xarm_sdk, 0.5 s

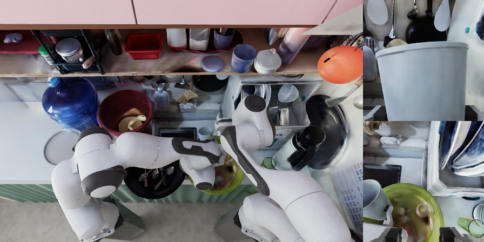R 324 -259 388, 20 -2 -98, 6 -100 3, 36. L 332 -141 237, 91 -12 -39, -8 -99 12, 64. Camera -135 -12 1233, 51 0 -86, 0 -100 0
right.set_servo_cartesian([323.9, -259.0, 387.5, 178.1, -11.3, 3.6])
right.set_gripper_position(393)
left.set_servo_cartesian([332.3, -141.2, 237.3, 163.0, -65.8, 10.8])
left.set_gripper_position(696)

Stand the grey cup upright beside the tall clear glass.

right.set_servo_cartesian([328.1, -185.5, 379.0, 176.7, -5.0, 2.0])
right.set_gripper_position(408)
left.set_servo_cartesian([334.8, -147.3, 226.6, 169.4, -78.5, -0.3])
left.set_gripper_position(657)
